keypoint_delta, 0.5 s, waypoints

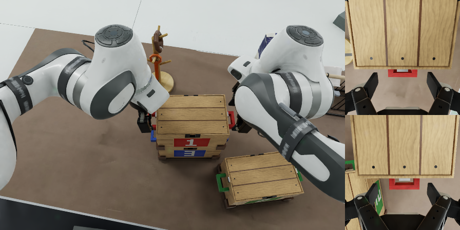R 184 664 329, -18 98 -1, 0 1 100, 84. L -74 663 331, 10 99 1, 1 1 -100, 84. Camera 880, -1 89 45, 100 1 0

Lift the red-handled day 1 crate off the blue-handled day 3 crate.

R499531500501501499500499508 L501530502500499502501501493
